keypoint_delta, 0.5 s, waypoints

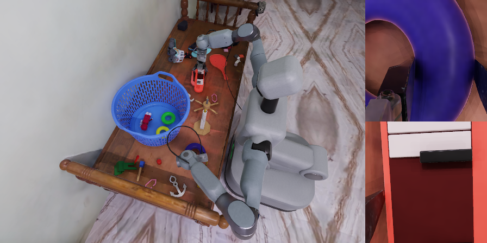R 144 1160 1130, -3 97 -25, -99 0 11, 85. L 91 1158 396, 21 92 32, 16 29 -94, 39. Camera 1180, 0 86 51, 100 0 0

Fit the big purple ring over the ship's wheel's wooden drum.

R500465509507499499498501500 L504436501494489537506512463
